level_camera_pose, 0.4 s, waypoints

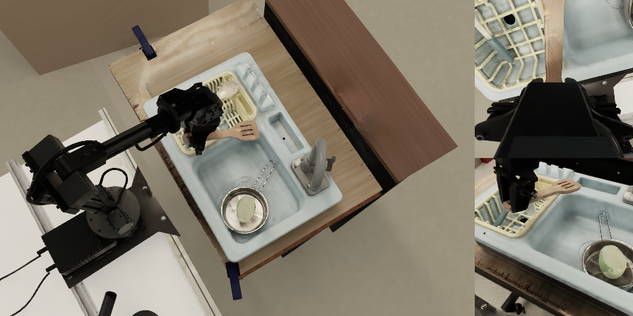R -89 879 317, -23 97 -6, 21 -1 -98, 24. Camera 1031, 0 96 30, 100 0 0
R478720329477597494521499402024

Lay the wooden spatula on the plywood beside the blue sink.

R468721369499600500524501403000
